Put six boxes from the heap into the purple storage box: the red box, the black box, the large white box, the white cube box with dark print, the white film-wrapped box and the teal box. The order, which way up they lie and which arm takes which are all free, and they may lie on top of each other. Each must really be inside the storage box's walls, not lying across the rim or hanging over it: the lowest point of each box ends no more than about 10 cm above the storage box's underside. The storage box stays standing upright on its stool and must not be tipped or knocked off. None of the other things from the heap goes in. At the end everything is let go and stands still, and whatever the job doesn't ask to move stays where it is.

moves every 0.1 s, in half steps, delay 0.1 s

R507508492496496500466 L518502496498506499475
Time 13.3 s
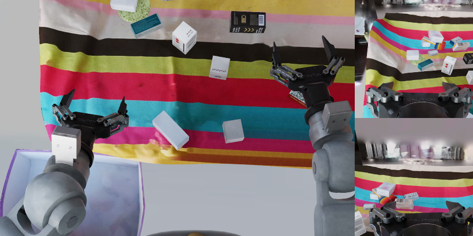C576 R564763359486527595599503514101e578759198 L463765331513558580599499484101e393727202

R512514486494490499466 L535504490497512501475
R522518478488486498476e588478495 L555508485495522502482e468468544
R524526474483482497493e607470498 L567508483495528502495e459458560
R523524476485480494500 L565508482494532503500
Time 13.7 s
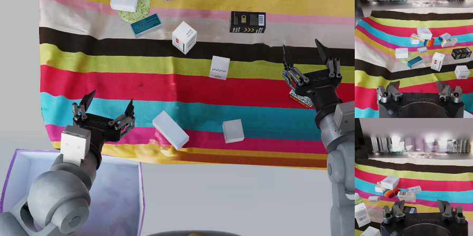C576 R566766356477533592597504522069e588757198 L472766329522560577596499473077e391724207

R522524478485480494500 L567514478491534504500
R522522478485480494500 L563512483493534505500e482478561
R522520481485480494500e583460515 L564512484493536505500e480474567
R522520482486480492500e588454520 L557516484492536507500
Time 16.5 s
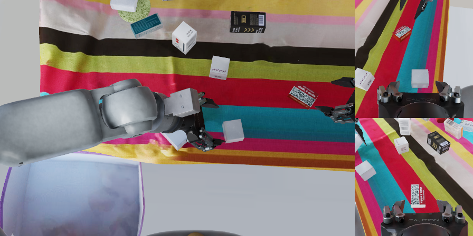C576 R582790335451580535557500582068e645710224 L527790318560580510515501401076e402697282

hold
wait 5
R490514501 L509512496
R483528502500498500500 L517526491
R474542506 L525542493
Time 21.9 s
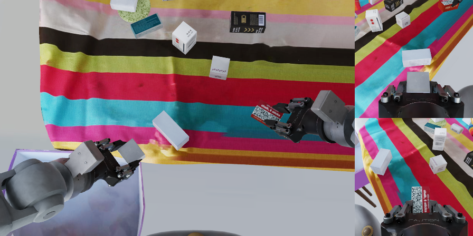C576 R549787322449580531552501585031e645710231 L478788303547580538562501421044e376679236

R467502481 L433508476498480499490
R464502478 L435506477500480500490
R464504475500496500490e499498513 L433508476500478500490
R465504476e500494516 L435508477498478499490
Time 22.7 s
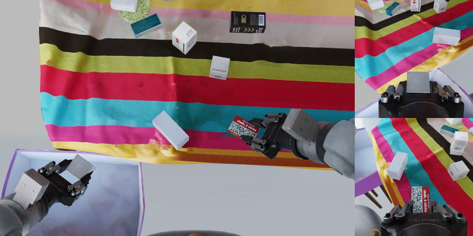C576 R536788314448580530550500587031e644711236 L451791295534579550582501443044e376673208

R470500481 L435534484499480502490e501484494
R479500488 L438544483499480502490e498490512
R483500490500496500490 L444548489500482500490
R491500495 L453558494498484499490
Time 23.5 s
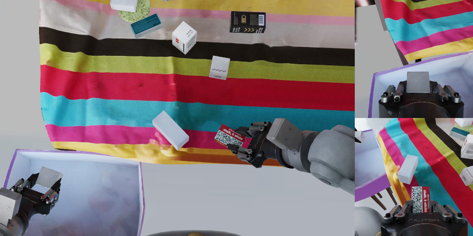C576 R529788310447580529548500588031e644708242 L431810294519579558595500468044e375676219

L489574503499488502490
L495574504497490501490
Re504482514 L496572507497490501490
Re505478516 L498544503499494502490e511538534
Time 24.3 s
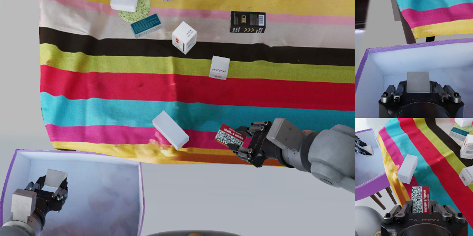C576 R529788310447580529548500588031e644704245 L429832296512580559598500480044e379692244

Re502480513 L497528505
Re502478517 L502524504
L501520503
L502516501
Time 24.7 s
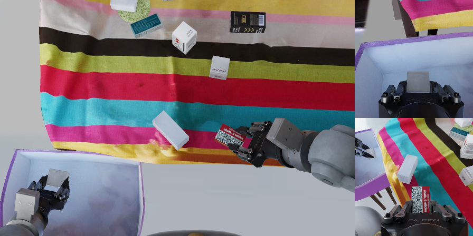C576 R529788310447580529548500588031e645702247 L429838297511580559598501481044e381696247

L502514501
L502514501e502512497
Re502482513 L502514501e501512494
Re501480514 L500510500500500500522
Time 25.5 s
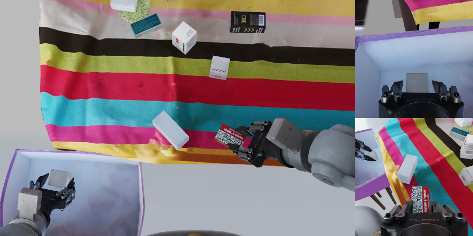C576 R529788310447580529548500588031e645699249 L429841298511580559598500481064e382699248

hold
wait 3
R485496494 L500482496
R471492486500498500490 L499466493
R451490472499494502490 L499446490
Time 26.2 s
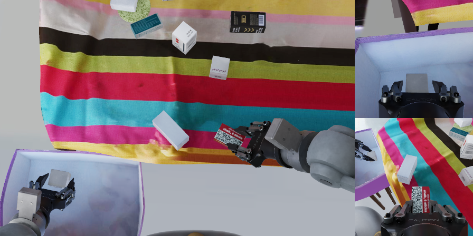C576 R528787310448580529548499588031e644700250 L429839298511580559598500481064e381697246

R443492468499494502490 L501434487
R437496465499492502490e477514545 L504428489500498500536
R437500465499492502490e473510551 L508428491497496501536
R440504468500490500490 L514428499496492500526
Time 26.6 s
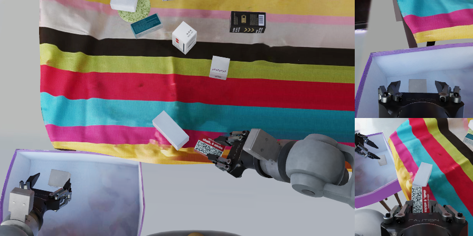C576 R517786304446580527545500590031e640704256 L428827296510581558598501482083e377688238

R439506466500490500490 L517428510498492499509
R441508467500492500490 L526430519498492499500
R441514462498490499490e461514554 L524434523496490500500
R440518464498490499490e457506560 L533438535497490498500
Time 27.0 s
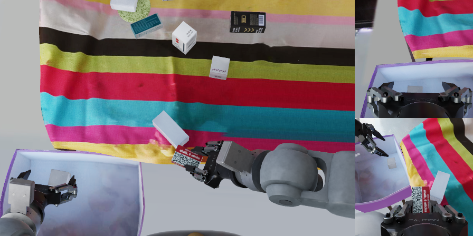C576 R504788298444580524539500592031e633709265 L431813298506583556599501488100e375681230

R443518475502490501490 L535444540497490498500
R443520475500490500490 L540454548497490498500
R445526476500490500490e446514550 L544460552498490499500
R443530475500490500490e444506554 L545468555496492500500
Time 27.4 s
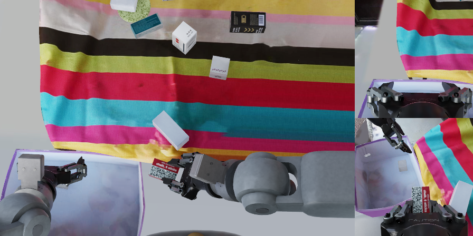C576 R492791292443579520532500595031e624713275 L437803306501585553600501497100e376681232

R448532482501490498490 L545474555496492500500e512530553
R446534486500490500490 L541478562497490501500e516536557
R448538487500490500490e439506543 L540484559496488500500
R449544485498490499490e434498548 L541486562496488500500
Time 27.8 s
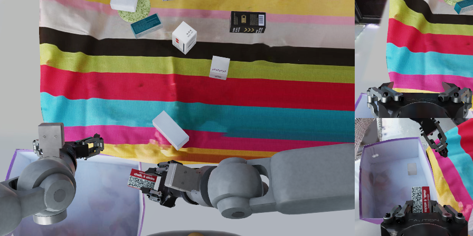C576 R481797288441579515525500597031e612715284 L445799317497587549600501505100e378687244

R452542491501490498490 L538486563496488500500
R455546495501490498490 L538486563496488500500
R453548494501490498490e434502532 L535486564496488500500
R456552496501492498490e431498532 L536486562496488500500
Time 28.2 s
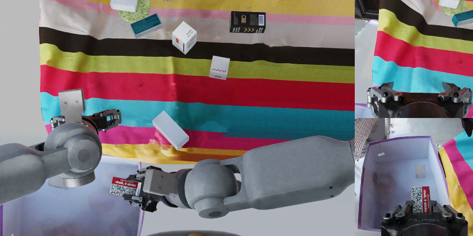C576 R470806285440579511518500598031e600717291 L454796328494589545599500514100e385692259

R460552502501492498490 L535486564496488500500
R461556503501492498490 L537486565496488500500
R460556502500492500490 L535486564496488500500e543522554
R461558501498492499490 L535488561496488500500e543520550
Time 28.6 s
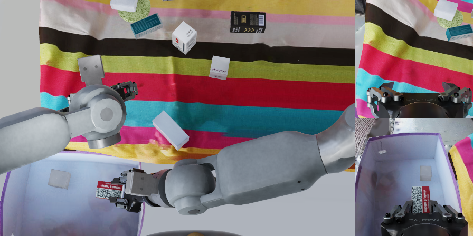C576 R461815285440579507512500599031e587719295 L462793340491591540598501522100e393694272

R463558504501494498490 L535490561494488499500
R463558504501494498490 L535488561496488500500
R463558500500494500490 L533484564498488499500
R462558506 L535488561497488498500
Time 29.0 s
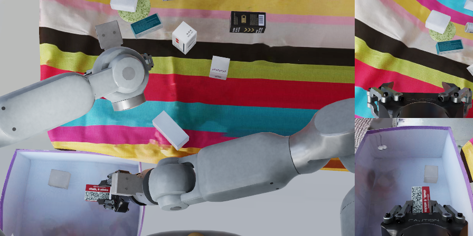C576 R453826285439579504507500600031e577723295 L470791352489593535595500530100e403697283

R464560503499498497490 L534488563496488500500
R468552500e465546469 L534488563496490500500e559486550
R471542502e477548464 L531490559497490498500e555484545
R482528499 L514494540500494500500
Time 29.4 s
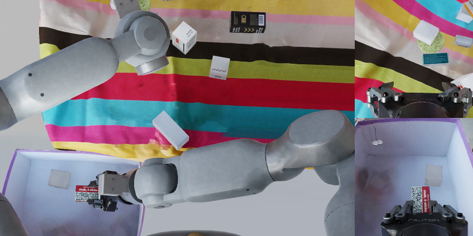C576 R446837286440580503505500600031e568730291 L478789364488594531593500537100e414697292

R487516499 L513500530497496501500
R490512501 L517498530497494501500
R490510497e498520483 L517494530
R495508497500498500525e504522481 L511496525500496500500
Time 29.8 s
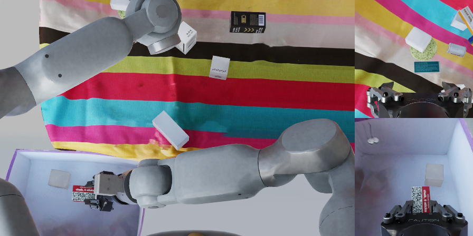C576 R443840286440580503505500600031e566733288 L482788371487595530592500540100e421696297

R498506496499500502525 L509498521
R500504500500502500521 L510496519498498499500
R501504498500500500507 L507498516
R499502497 L507498516
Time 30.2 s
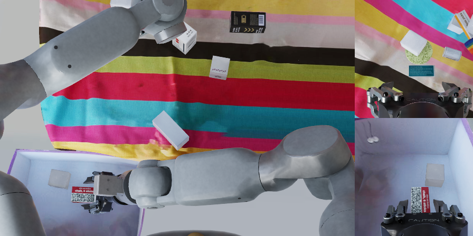C576 R443841286440580503505500600054e567736286 L484788374487595528591500541100e425696299

R499502497 L508500514500498500500e517492510
R499504497e505514487 L508500514e517492510
R499504497e506516485 L504502514
R502502497 L502504505
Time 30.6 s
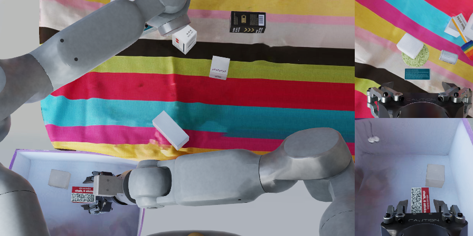C576 R443841286440580503504499600055e567737285 L486788377487595528591500542100e428695300

hold
hold
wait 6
R507490499 L497516505
R514482499 L497532510
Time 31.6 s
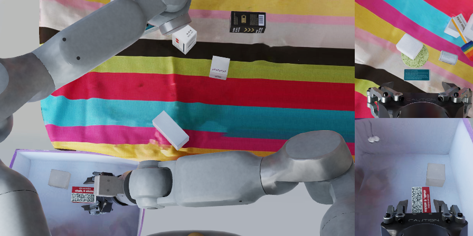C576 R443841286440580503505500600055e568737284 L486788378487595528591500542100e429696301

R521468503 L490552513
R526458503 L490560517499502502500
R527452501 L487556515
R528450500 L489548515
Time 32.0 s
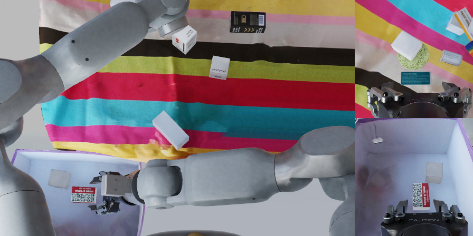C576 R448835285440580503505500600055e575735286 L485799381487595528591500541100e432700301

R530448501 L490534513500498500479e512528495
R531450499 L493524508500498500479e507524495
R531450499 L496510502500498500460
R531450499 L501500503500500500460
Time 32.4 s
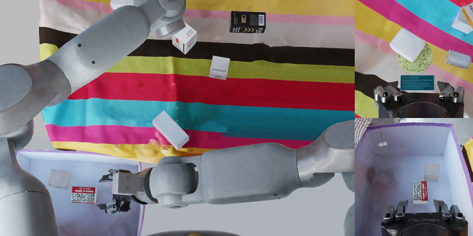C576 R455826285440580503505500600055e584730288 L483805383486595528591501542078e434704300

R530448501 L502496501500500500460
R530448501e531456522 L500496500500500500460
R530452501e527450525 L503482495500500500460
R531456502 L505468491500500500460
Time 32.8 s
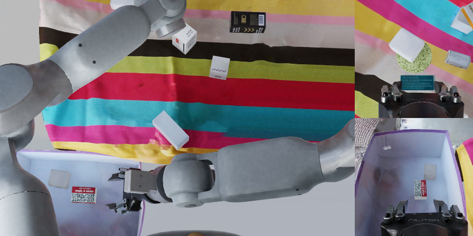C576 R462816285440580503505500600055e592724290 L484805382486595528591501541065e434704300

R540442498 L506446494
R552426497e553432516 L504434493
R544428500e541426521 L505440496
R535444499 L503454495
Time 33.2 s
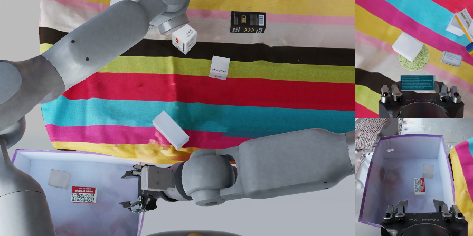C576 R471805284440580503505500600055e600714292 L485795381486595528591501541065e432700301

R518472496 L499478497
R505492498e502484505 L499490502
Re496490507 L497498501
L497498501
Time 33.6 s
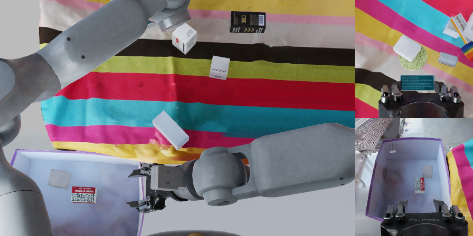C576 R474800284440580503505500600055e604708294 L486791380487595528591501541065e430698301

L497498501
L497498501
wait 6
R507488511500500500515
R518476522500500500514 L498498499
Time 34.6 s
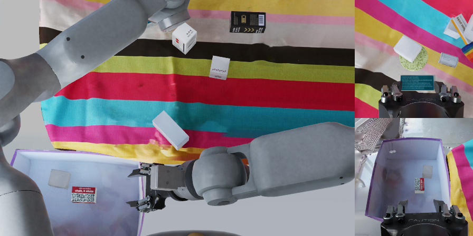C576 R475799284440580503505500600057e604706294 L485791380487595528591501541065e430698301

R527468538500502500510e518438513 L493492484500502500490
R533464544e520426514 L490486469500504500490
R541468553 L486484451500508500490
R541472553 L487484438501512498490
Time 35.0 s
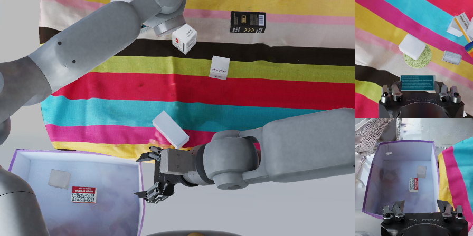C576 R480793291439580502505501600069e608696296 L483789376487595528592501540065e425697299

R542478556 L484490431500514500490
R543484559e524448495 L485496429500514500490
R545492558e519452495 L487500430500514500490
R547494559 L485504429500514500490
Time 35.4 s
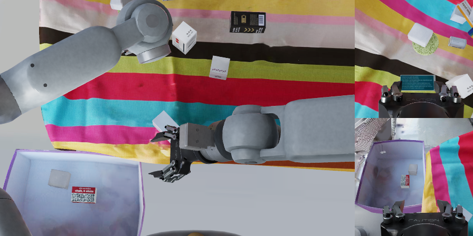C576 R488788301439579502505501600069e613687294 L479786363490595529595500532065e414695292

R546498561 L486508428498516499490
R545500562 L484510427498518499490e454480467
R546502561 L483510428500518500490e457478466
R546502561 L483506428500516500490
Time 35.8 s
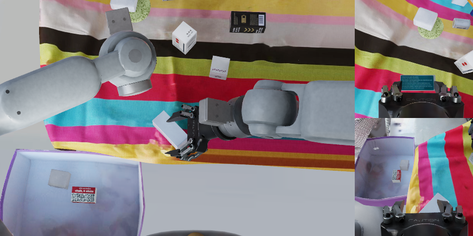C576 R497788312439579502505501600069e617681292 L475787349493595530598500522065e404693285

R546500561 L486506428500516500490
R548500562 L485508429500518500490
R548502562 L485512425497520501490
R549502560 L482510426497518501490
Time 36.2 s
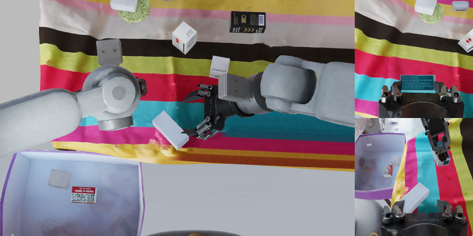C576 R505787323439579502505501600069e620679290 L471788336496595532599501511065e395691276

R548502562 L485508425498518499490
R548500562e509508492 L485510425498518499490
R548500562e508510493 L485512425498518499490
R545502558 L482512426498518499490
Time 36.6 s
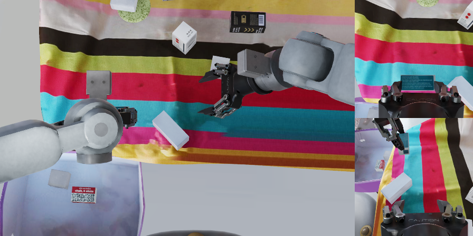C576 R514787334440580502504500600069e621678289 L467789322500595532600501498065e388689266

R545504558 L482516426497518501490
R547504559 L484520427497518501490
R547502559501500498500 L486528428498518499490e476504441
R548502557 L484534431498516499490e478504442
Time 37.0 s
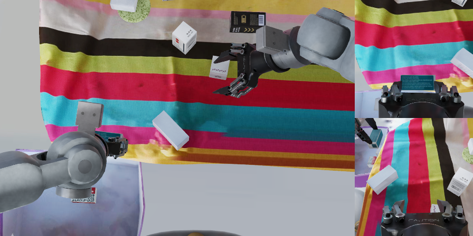C576 R523787345439579502505501600069e621679289 L463793309503595532599501486065e382687255

R547502559e495516504 L487540438497514498490
R549504560e494518503 L489548443497516501490
R545504558 L489558450497516501490
R548504557 L491564456497514501490
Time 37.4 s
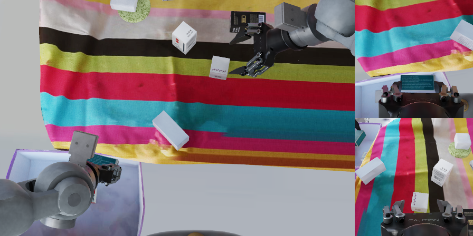C576 R532787356439580502504500600069e619680290 L460801298508595531597501474065e379688247

R548504557 L487568470497512501490
R548504557 L493572475497512501490
R547504559 L495574488499512502490
R547504559 L499576490497512501490e512536516
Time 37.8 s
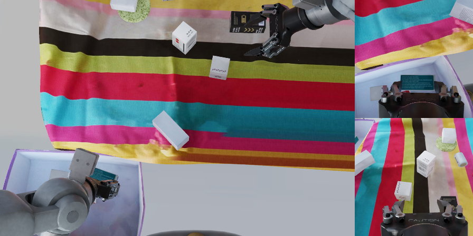C576 R540787367440580502504500600069e615683293 L459814293510595530594501465065e380692247

R543506554 L498576496498512499490e514538515
R538508547 L499572502500510500490
R524506527e483524506 L497544501
R522508526e480526507 L499540497
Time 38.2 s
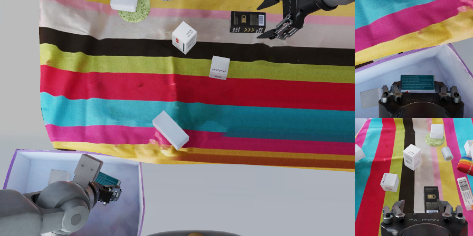C576 R547787377440580503504500600069e609686297 L459828293512595529591501459065e383698251

R521508528 L502542501498504499490
R518508524 L502536497
R514508515 L498530499
R507508508 L504530498
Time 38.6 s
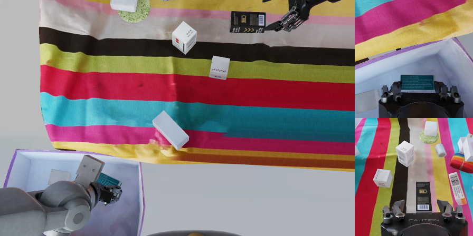C576 R550788382440580503504500600069e605690298 L459834293513595528590500457065e385701253

R504508505 L502528497
R502508504 L502522497
R503506502 L503516495
R500504500 L503516495
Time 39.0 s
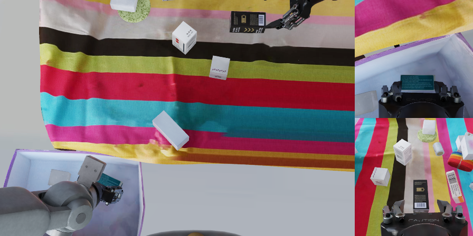C576 R551789383440580503505500600069e603691299 L459838294513595528591500457065e386704255

L503518495
R499504497 L502518497
R502504497 L502514497499502502527
R502504497 L503510495499502502527e501512494
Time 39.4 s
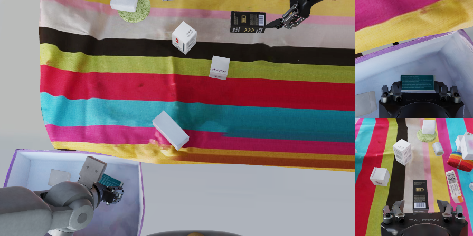C576 R551789383440580503505500600069e603691299 L459841294513595528590501457066e387705256

L501508494500502500523e500510491
L499504497500500500508
L497502498
hold
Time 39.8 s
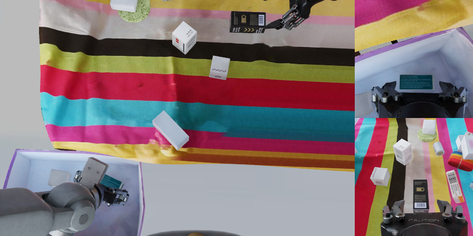C576 R551789383440580503505500600069e603692299 L459842294513595528590501457091e387707255

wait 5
R490514501 L499492497
R480526503 L499482497
R468542500 L500468500
R466550504500498500500 L502460501
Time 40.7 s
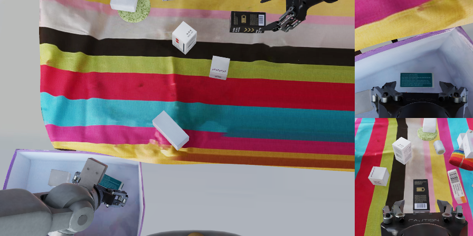C576 R549793383440580503505500600069e600694300 L459840293512595528590501457091e386705254

R469550503 L503454499
R472544505 L503452499
R484530505500502500476 L503452499
R487520502500500500476 L503452499
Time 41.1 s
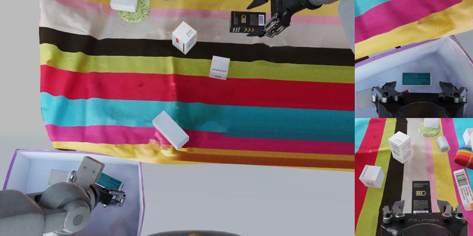C576 R543802383440580502504500600066e591701302 L458831292512595528590501457091e383700251

R494508503500500500460 L503452499
R496500502500500500460 L503452499
R499496502500500500461 L503452499
R499496502500500500469 L503452499
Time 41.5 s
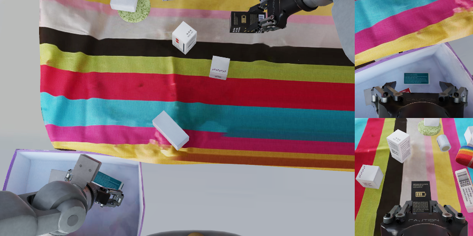C576 R541804384440580502504500600032e589703302 L458822291512595528590501457091e381695247

R502482501500500500469 L503452499
R503468502500500500469 L503454499
R504446505 L501442498
R502436501 L501426498
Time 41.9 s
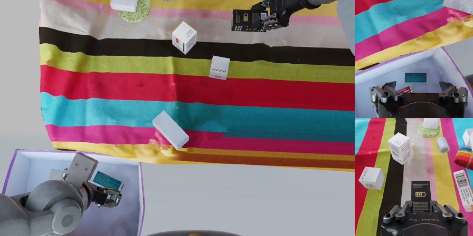C576 R542800383440580502504501600032e592700302 L458812290512595527590501457091e378690242

R499442502 L503432499
R497454501 L505446498
R497476498e519488495 L503472499
R499490502e512498495 L502488504
